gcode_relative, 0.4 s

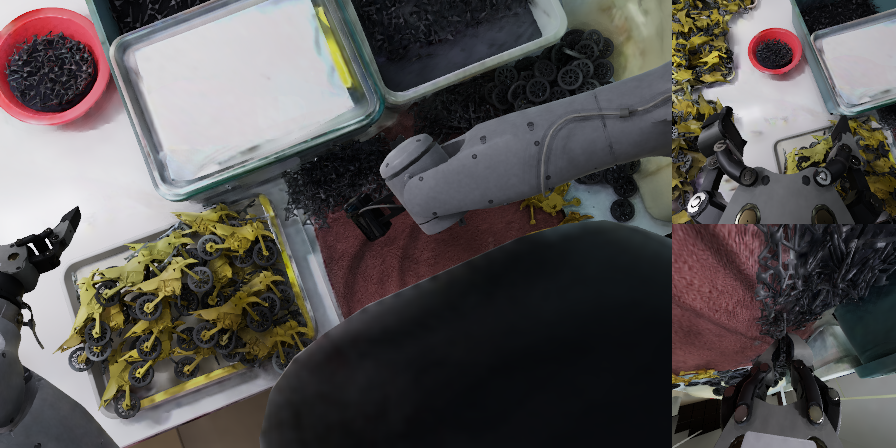R 373 -171 46, 32 -18 -93, 91 33 25, 6. L 457 348 211, 80 -22 -56, -27 -96 -1, 121. Camera 194 29 944, 14 -6 -99, -37 -93 0

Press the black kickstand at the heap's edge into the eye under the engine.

T1 G91 G1 X0.4 Y0.7 Z0.1 A0.0 B0.0 C0.0 S0.0
